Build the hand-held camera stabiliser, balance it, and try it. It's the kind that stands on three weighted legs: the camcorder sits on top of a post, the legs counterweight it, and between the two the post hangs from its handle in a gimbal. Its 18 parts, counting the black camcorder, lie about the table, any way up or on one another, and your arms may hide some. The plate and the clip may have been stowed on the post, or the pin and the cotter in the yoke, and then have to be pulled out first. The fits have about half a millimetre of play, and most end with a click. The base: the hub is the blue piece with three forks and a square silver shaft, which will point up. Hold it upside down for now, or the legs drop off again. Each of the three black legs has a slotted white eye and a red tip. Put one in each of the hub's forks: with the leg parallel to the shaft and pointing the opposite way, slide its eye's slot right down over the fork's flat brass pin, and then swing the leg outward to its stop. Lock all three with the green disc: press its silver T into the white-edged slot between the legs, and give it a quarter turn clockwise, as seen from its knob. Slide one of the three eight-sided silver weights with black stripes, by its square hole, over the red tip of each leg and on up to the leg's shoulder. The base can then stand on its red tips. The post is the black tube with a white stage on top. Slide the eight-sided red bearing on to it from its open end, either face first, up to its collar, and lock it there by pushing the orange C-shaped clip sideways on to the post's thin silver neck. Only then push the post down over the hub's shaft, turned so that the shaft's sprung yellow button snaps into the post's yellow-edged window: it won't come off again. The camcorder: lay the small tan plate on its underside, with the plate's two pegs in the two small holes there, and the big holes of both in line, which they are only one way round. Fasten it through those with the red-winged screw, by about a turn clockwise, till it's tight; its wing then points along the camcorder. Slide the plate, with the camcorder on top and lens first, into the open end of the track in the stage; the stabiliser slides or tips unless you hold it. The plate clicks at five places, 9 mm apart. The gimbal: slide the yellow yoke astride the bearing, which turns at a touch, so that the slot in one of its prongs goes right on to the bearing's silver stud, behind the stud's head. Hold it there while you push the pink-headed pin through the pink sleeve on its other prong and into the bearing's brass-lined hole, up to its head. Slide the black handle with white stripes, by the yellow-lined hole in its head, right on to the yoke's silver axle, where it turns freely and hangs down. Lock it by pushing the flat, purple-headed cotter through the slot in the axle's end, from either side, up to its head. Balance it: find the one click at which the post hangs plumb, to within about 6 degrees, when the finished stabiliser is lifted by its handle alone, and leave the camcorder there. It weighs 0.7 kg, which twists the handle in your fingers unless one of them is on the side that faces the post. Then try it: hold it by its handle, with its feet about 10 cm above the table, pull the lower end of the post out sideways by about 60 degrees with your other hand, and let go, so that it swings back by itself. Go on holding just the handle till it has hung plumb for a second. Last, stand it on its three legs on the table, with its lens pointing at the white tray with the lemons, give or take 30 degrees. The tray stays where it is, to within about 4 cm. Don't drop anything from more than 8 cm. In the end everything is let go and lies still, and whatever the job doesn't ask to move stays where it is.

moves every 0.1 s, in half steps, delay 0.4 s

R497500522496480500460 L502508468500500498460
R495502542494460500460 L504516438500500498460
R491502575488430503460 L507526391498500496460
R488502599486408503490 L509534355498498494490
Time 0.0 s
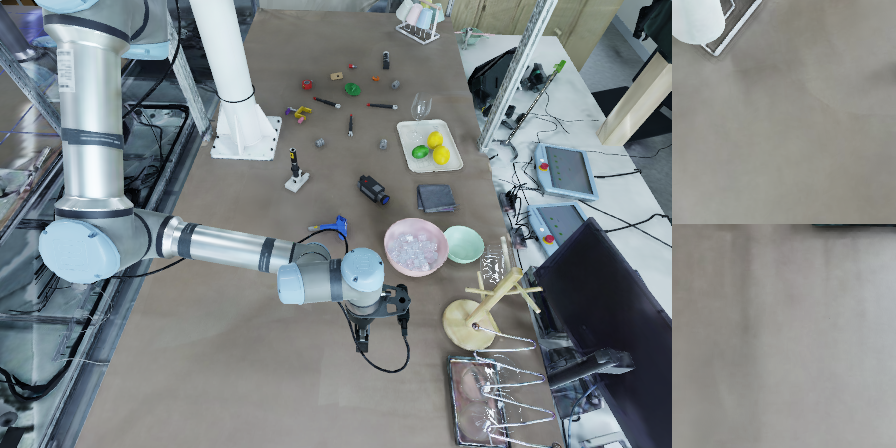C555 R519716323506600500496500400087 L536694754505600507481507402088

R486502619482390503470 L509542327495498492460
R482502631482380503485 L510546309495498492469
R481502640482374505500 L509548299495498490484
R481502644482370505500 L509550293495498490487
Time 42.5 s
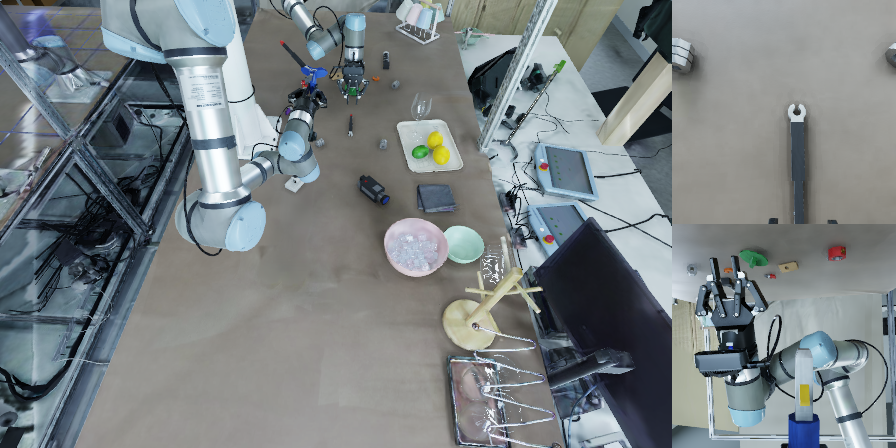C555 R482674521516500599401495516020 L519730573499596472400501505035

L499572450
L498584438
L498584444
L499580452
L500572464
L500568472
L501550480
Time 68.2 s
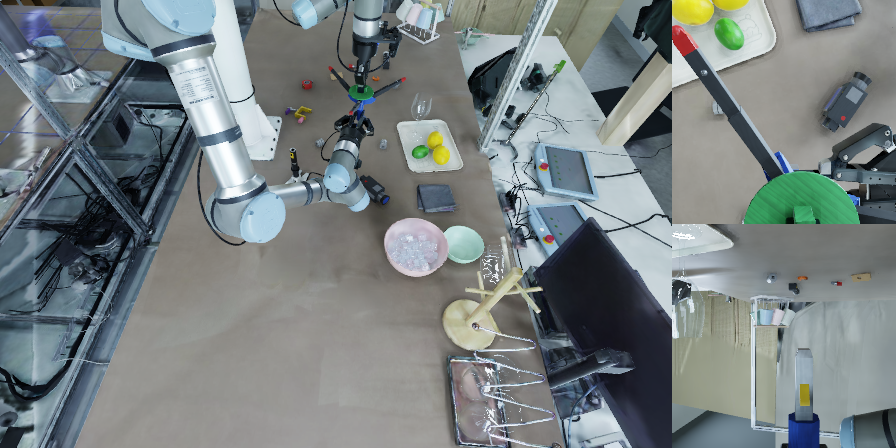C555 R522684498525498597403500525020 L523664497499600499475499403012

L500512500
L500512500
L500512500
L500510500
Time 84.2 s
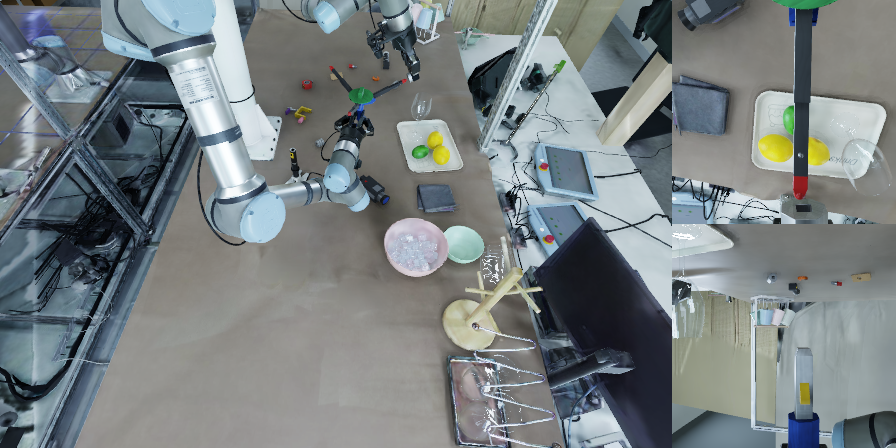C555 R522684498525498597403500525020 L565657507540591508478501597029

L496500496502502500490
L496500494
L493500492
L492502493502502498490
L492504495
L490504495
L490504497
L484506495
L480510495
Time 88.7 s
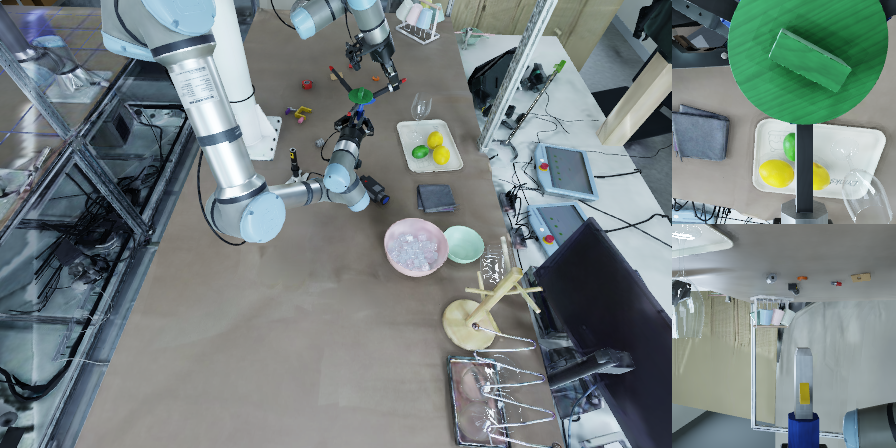C555 R522684499525498597403500525020 L550663503541591508479500598029

hold
hold
hold
hold
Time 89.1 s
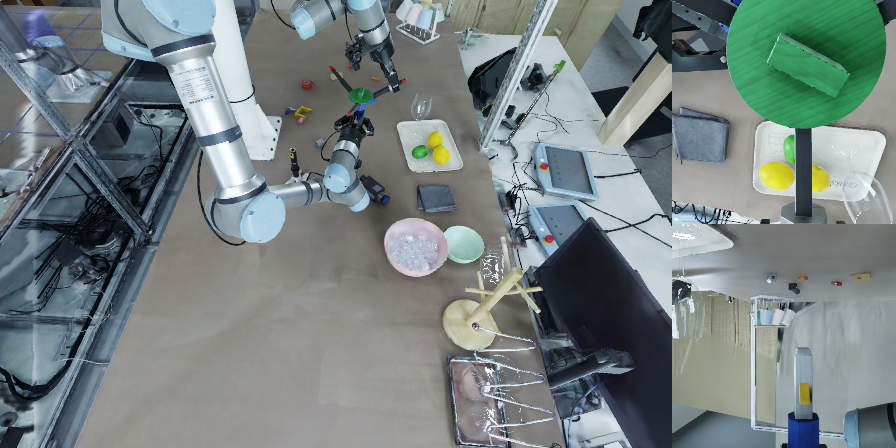C555 R522684498525498597403500525020 L550664503541591508479500598046

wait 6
L490480497
L480460495
L468436498
L456418501498500502500
L451426523498498504500
L449440543496496506500
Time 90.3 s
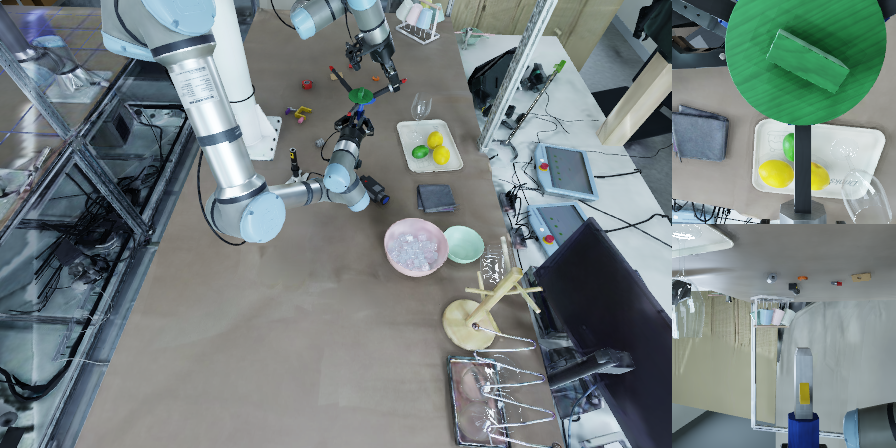C555 R522684498525498597403500525020 L550663503541591509479500598046

L450464567497494508500
L454486587495492510500
L455524609495490512500
L456550623493488516500
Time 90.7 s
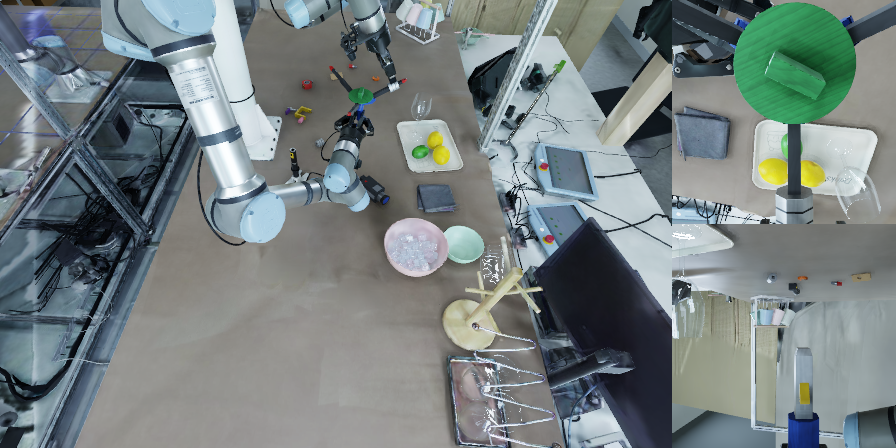C555 R522684498525498597403500525020 L544654504540591508479500598046

L455582637491486519500
L453606647489484521500
L450626652487482523500
L446638650488482525500
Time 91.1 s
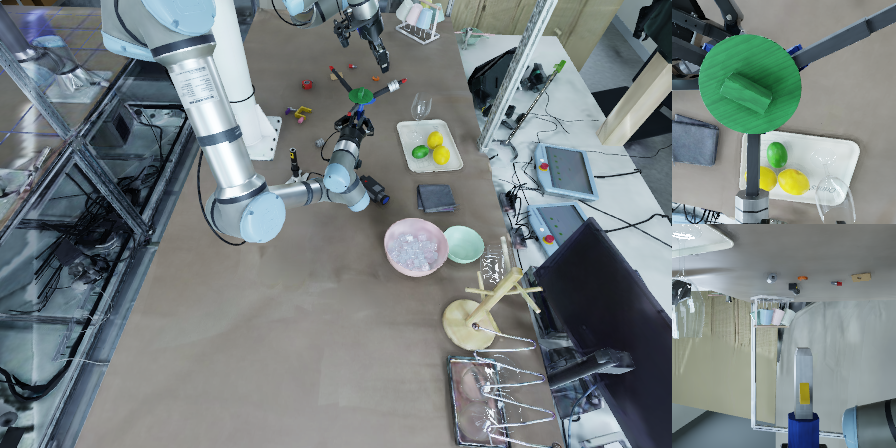C555 R522684498525498597403500525020 L539654515535593508475501597046

L437646642486480527500
L431652635486480529500
L419658617484478533500
L410664604484476535500
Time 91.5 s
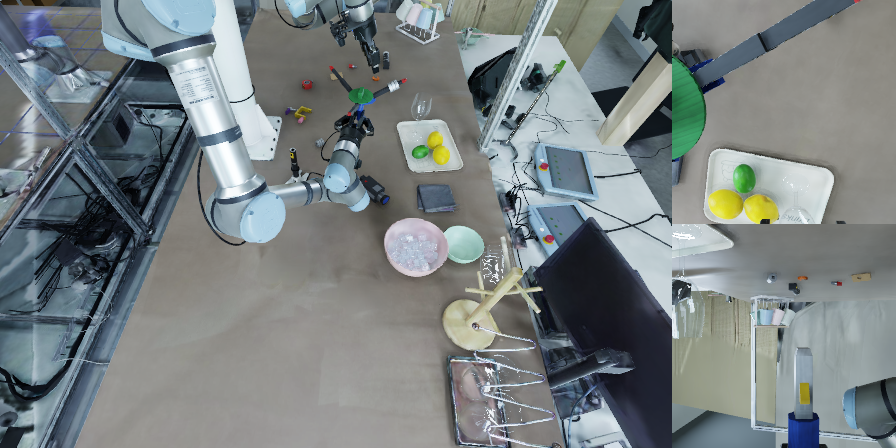C555 R522684498525498597403500525020 L533667532526596505469503595046

L398670573482474537500
L389674549482472539500
L383672512482472539500
L379672484482472539500
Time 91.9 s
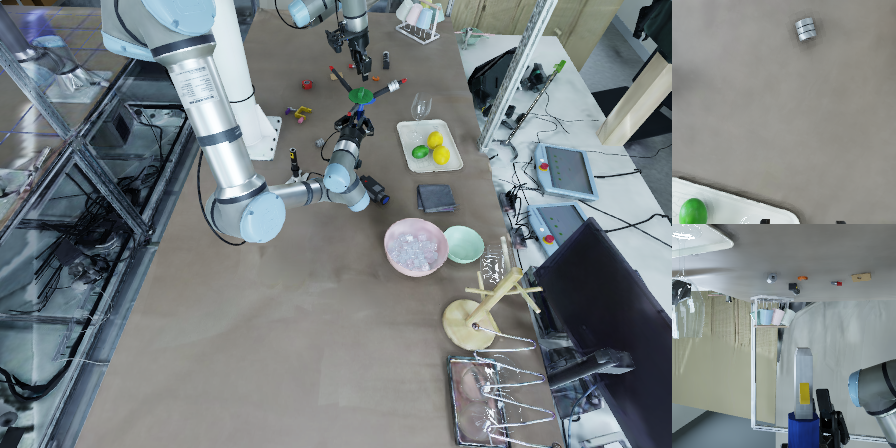C555 R522684498525498597403500525020 L524686548514599501460504592046

L383666453482474539500
L385658429482474537500
L398636416486478531500
L412616409488482527500
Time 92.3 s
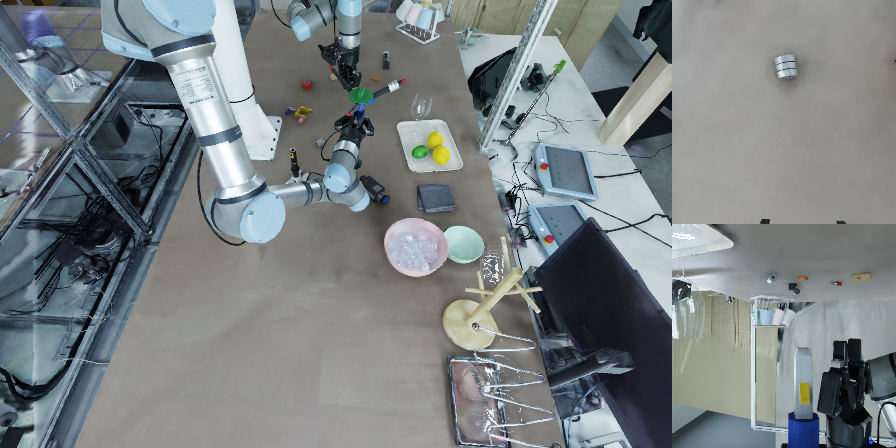C555 R522684498525498597403500525020 L513704552500600495450504587046

L437582432493486518500
L459550451495492512500
L476526471496496506500
L489512485
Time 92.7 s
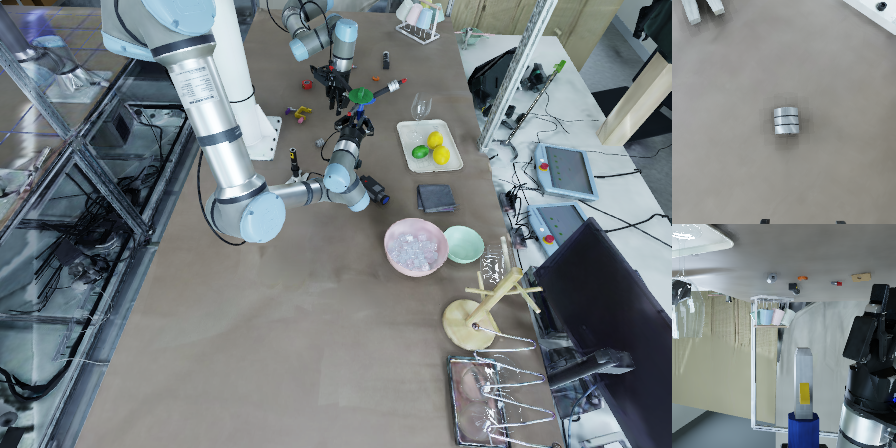C555 R522684498525498597403500525020 L498725544485598486440502580046

L493506492
L498502496
hold
hold
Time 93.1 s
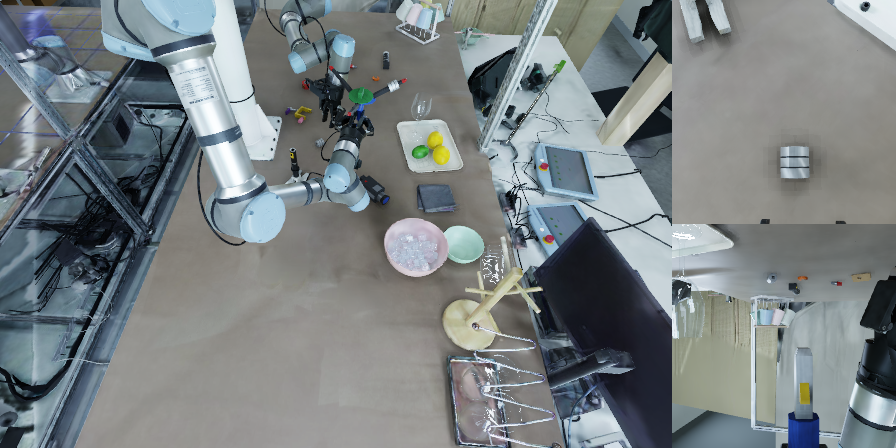C555 R522684498525498597403500525020 L493731538480597484437500578046

hold
hold
L487522489
L475546478
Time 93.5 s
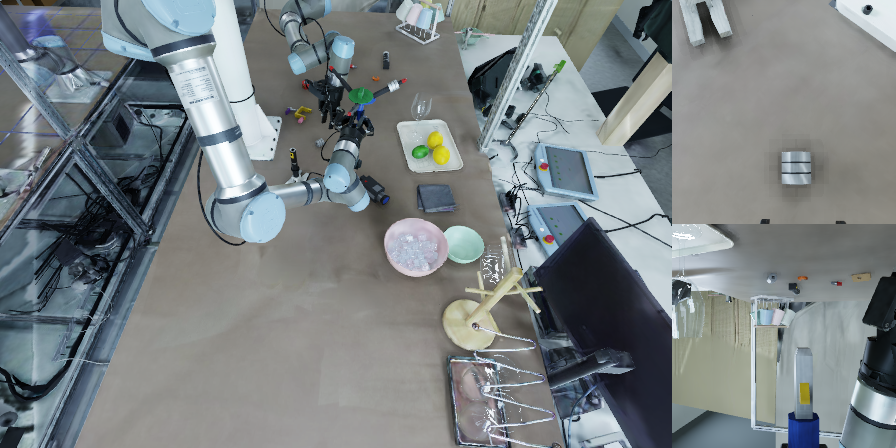C555 R522684498525498597403500525020 L493731537480597483437501578046

L466566470
L460578465
L464576470
L470572476500498500500
L477566481
L483562485
L487546491
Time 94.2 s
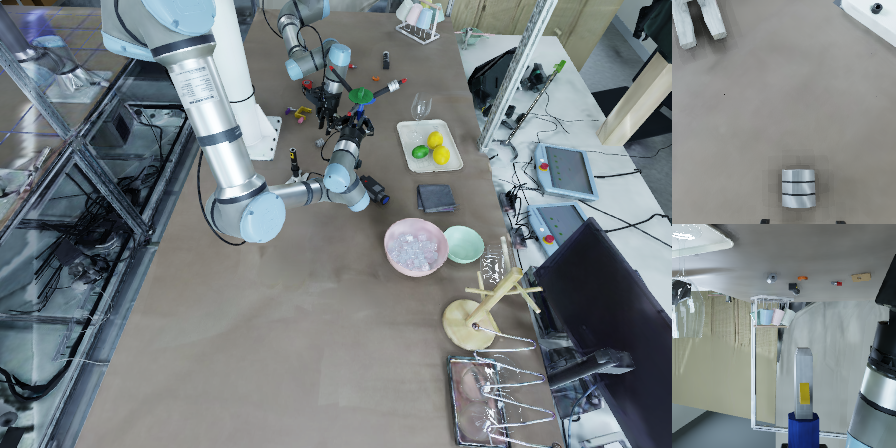C555 R522684498525498597403500525020 L489739534480597483437501578046

L494532494
L496518498
L498510498
L500504500
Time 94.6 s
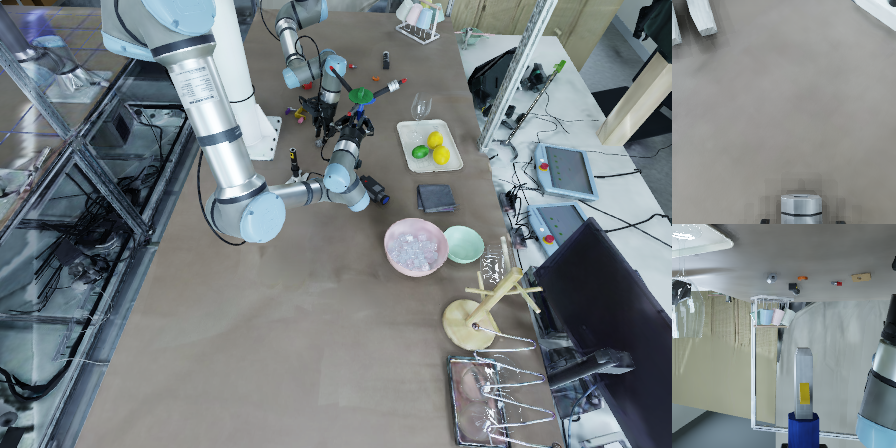C555 R522684498525498597403500525020 L486747531480596483437501578046

hold
hold
hold
hold
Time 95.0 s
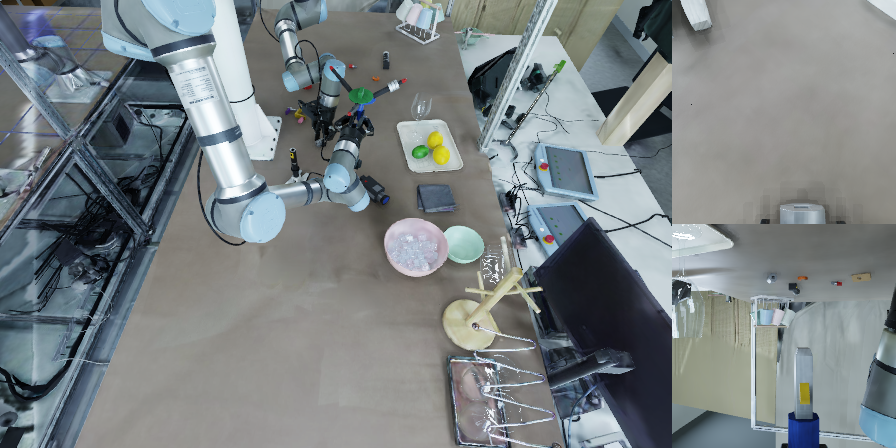C555 R522684498525498597403500525020 L485749531480596483437501578046

L500500500500500500460
L500500500500500502460
L500500500500500502460
hold
L500500500500500500462
L502498500500500500471
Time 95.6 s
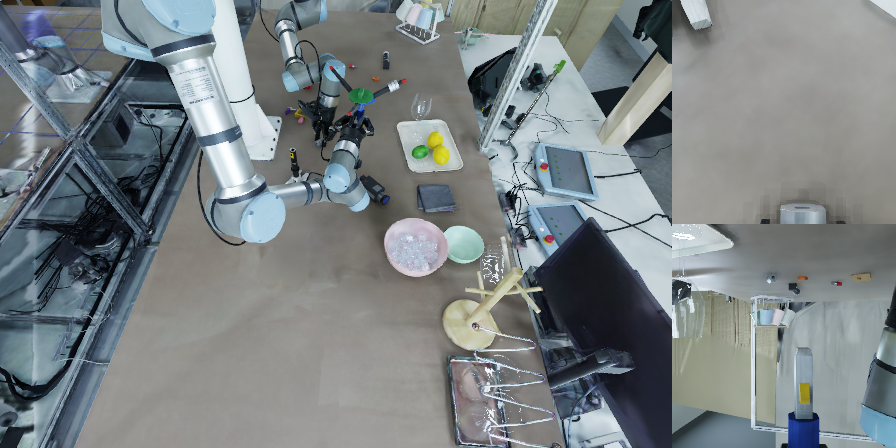C555 R522684498525498597403500525020 L485749531480597483437501577046

L502498500500500500471
L502498500500500500471
hold
hold
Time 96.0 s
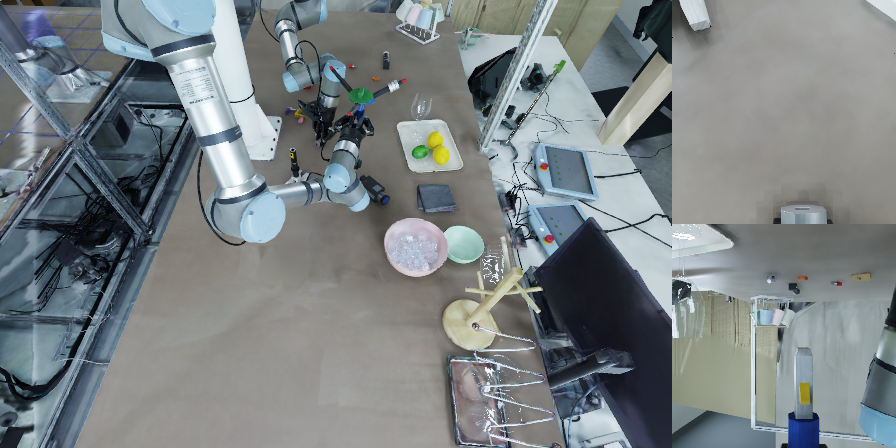C555 R522684498525498597403500525020 L485749531479596483437500577029

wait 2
L500476500
L500452500
L503414512502494500490
L504384524504490498490
L507360546508478497490
L508344564510468497490
L509332574512458499490
L509324582514452499490
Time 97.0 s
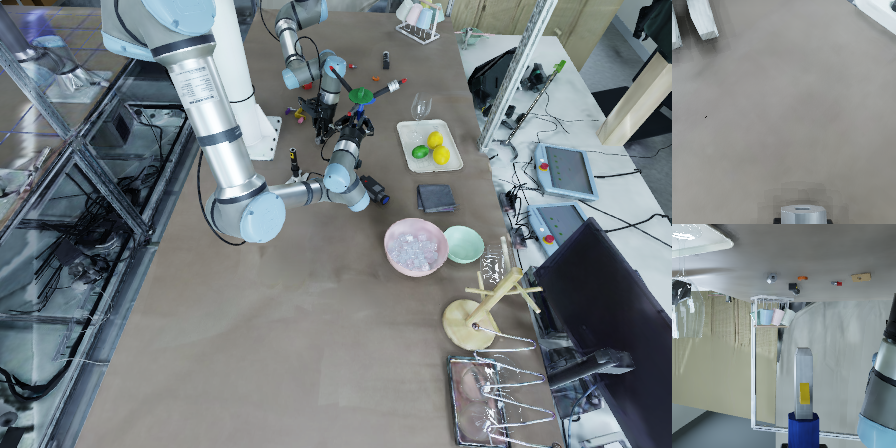C555 R522684498525498597403500525020 L486742531480596483436500577029

L509316584516444499490
L509312584518438499490
L511308577520432497490
L511304573522428497490
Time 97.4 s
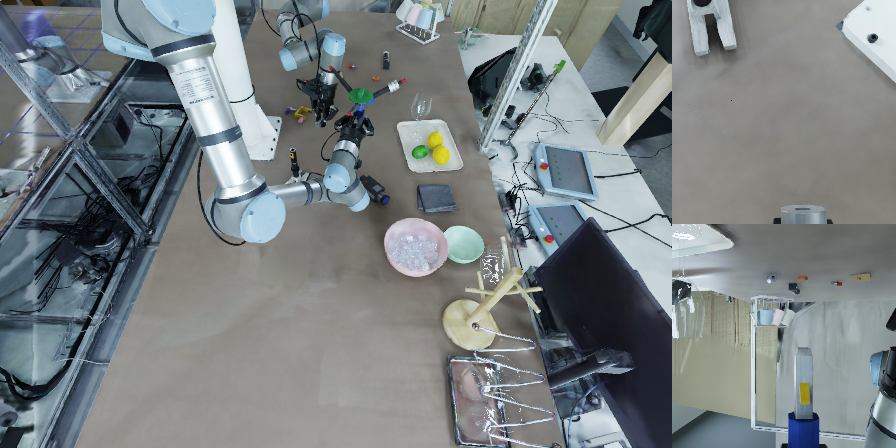C555 R522684498525498597403500525020 L487723538483597485426497567029

L510300559524420496490
L511298549526412496490
L510302527530400496490
L508304507532392496490
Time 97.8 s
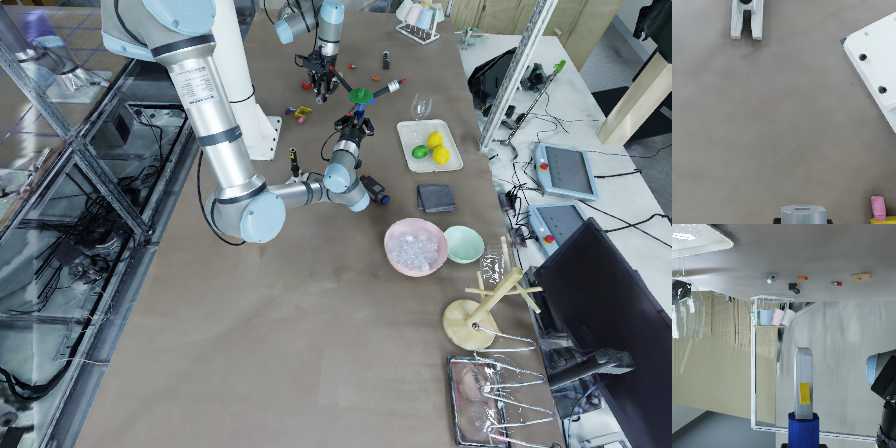C555 R522684498525498597403500525020 L488700548487598489411493545029

L506324472536384496490
L504344444536378496490
L502380410536380496490
L501412386534386494490
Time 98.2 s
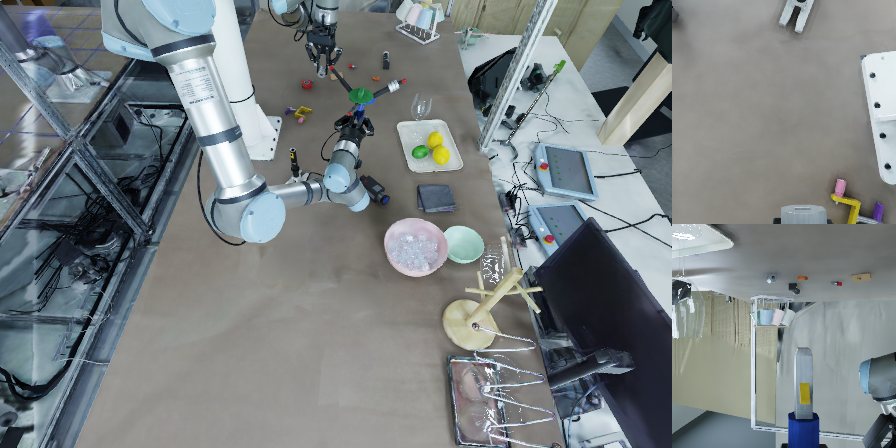C555 R522684498525498597403500525020 L489676552491600496401491508029

L504450381528408494490
L507480385522428497490
L514500407514454497490
L521512428510472499490
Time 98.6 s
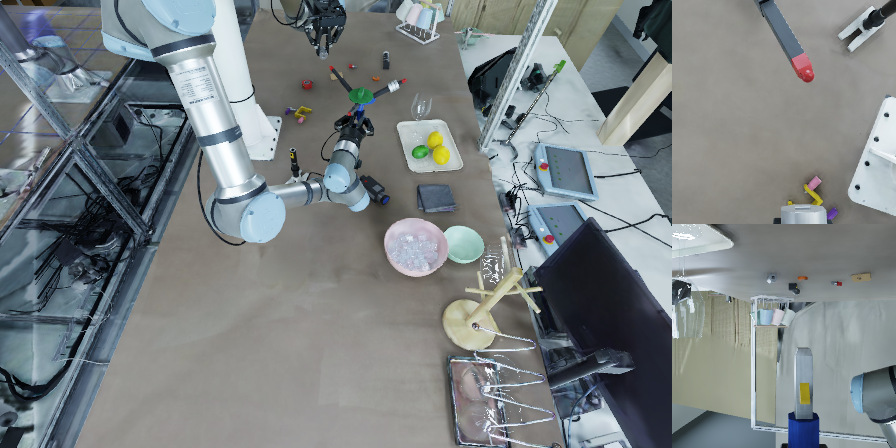C555 R522684498525498597403500525020 L490658545492599507409496458029

L517512453504486500490
L512510471502494500490
L507506486
L503504492
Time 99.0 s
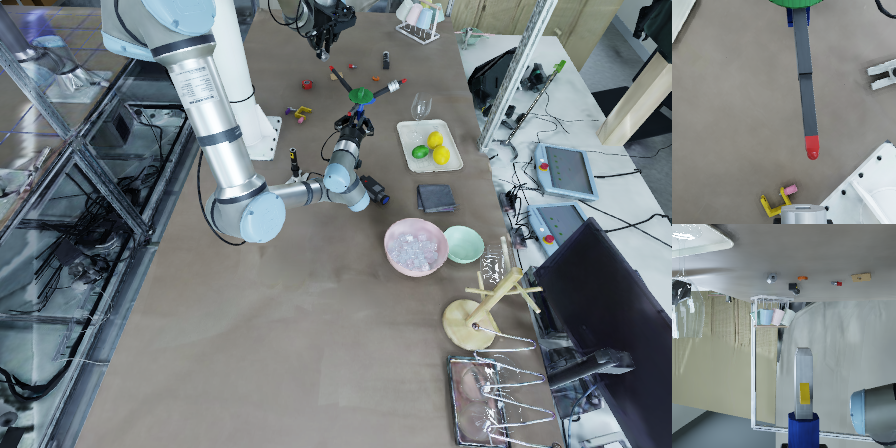C555 R522684498525498597403500525020 L492656532491599513425502434029

L502502496
hold
hold
hold
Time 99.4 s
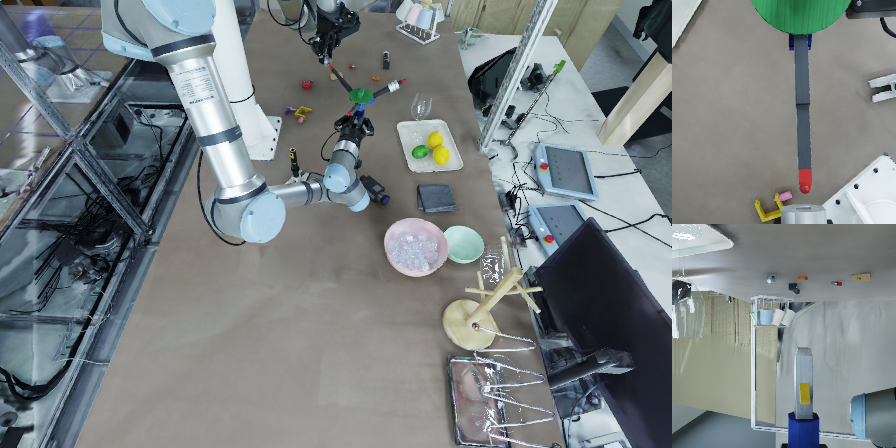C555 R522684498525498597403500525020 L493657529491599513426502433029

hold
L500502498
hold
L500504496
L502504496498498500490
L502506494
L504506494
L509510491
L513512489
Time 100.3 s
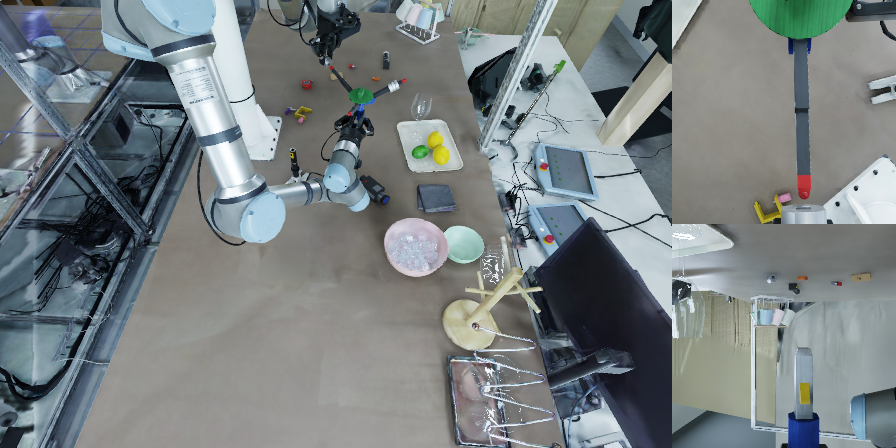C555 R522684498525498597403500525020 L493657528491599513426502432029

L517514487
L521514485
L515510487
L517508485
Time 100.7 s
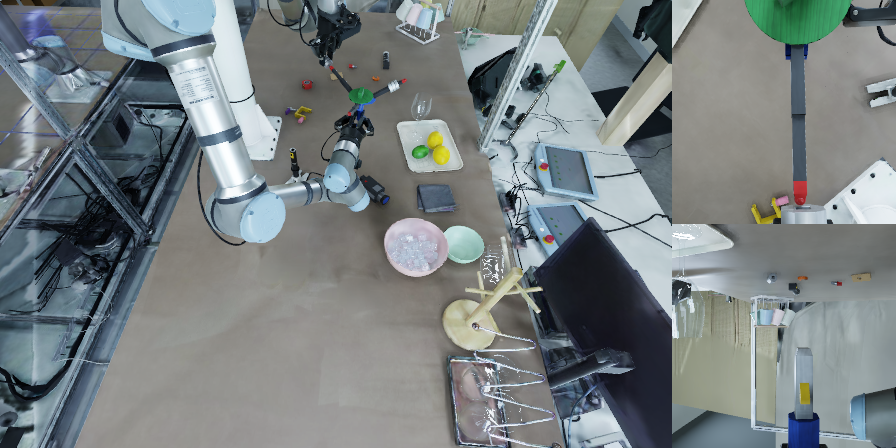C555 R522684498525498597403500525020 L494658526491599512427501432029

L517510483
L515508487
L515508485
L517510485
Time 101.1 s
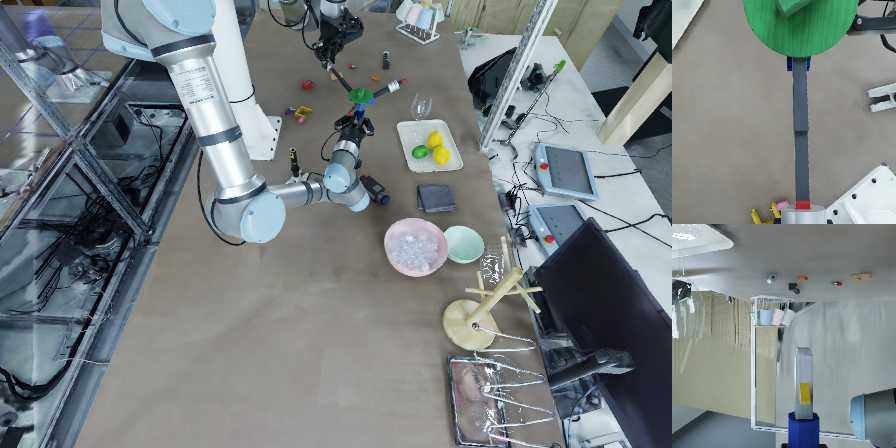C555 R522684498525498597403500525020 L496659525490599512427502432029

L513508487
L515508487
L517508485
L515508489
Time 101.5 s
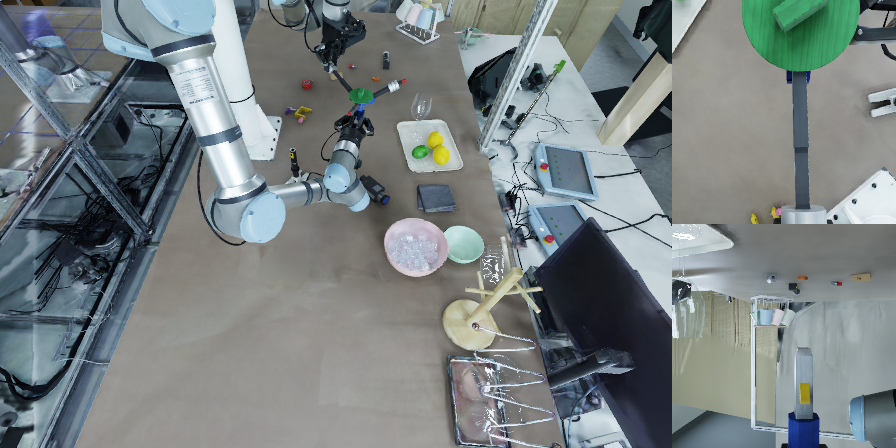C555 R522684498525498597403500525020 L498661523490599512427502432029

L517508487
L517510485
L515508487
L517508487
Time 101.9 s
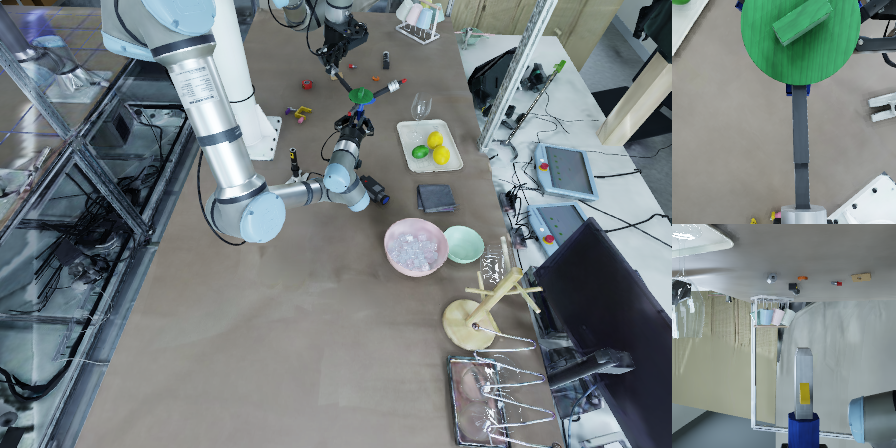C555 R522684498525498597403500525020 L499662521490599512427502432029

L517510485
L517510487
L517508487
L513506489
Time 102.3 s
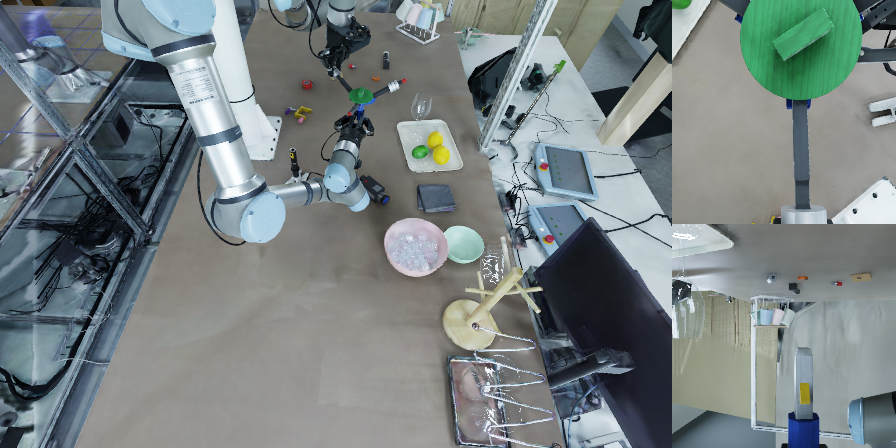C555 R522684498525498597403500525020 L501663519490599512427502432029

L511506491
L508504495
L506502498
hold
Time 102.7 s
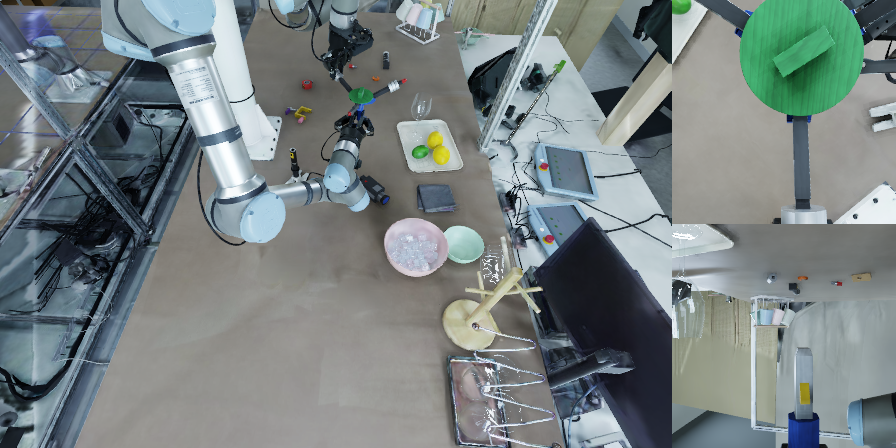C555 R522684498525498597403500525020 L503664517490599512427502432029

hold
hold
L502500500500500498517
L502500500500500498517
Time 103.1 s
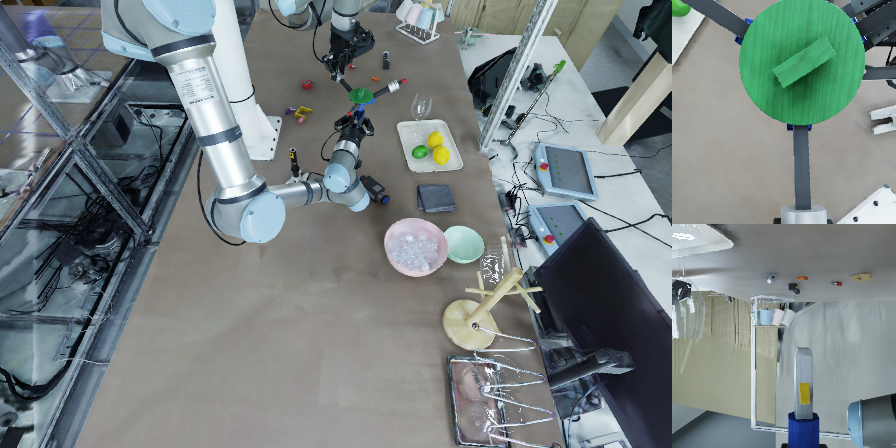C555 R522684498525498597403500525020 L503664517490599512427501432029

L502500500500500498517
L502500500500500500517
L502500500500502500517
hold
